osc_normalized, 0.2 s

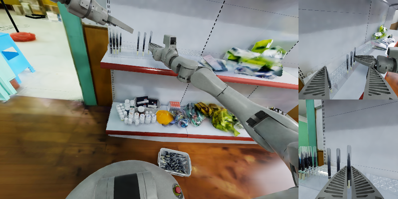R 781 -169 823, 96 27 -3, 27 -96 0, 8. L 727 -4 910, 53 -74 -41, -81 -59 0, 119. Base. Head -14 42. Camera 46 14 1047, 72 -23 -65, -19 -97 14

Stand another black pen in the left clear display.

[-0.004, 0.001, -0.028, 0.000, 0.000, 0.000, 1.00, 0.000, 0.000, 0.000, 0.000, 0.000, 0.000, -0.99, 0.000, 0.000, 0.000, 0.000, 0.000]
